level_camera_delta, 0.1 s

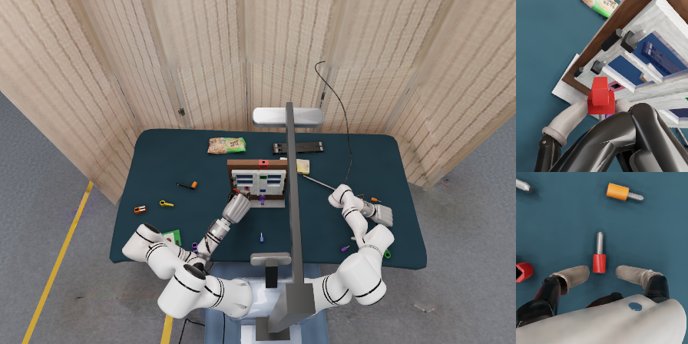R 530 1216 496, 1 97 22, 100 1 -10, 31, tips 14 94 121, 4 124 151, -8 78 94, -25 82 77, -43 76 77. L -75 1039 512, 9 70 71, 79 -48 38, 25, tips 19 95 117, 44 117 141, 34 75 79, 51 74 70, 61 80 51. Camera 1255, 0 86 51, 100 0 0

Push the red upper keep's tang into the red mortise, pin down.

R500500500t500500500i500500500 L505496500503501502475t500500500
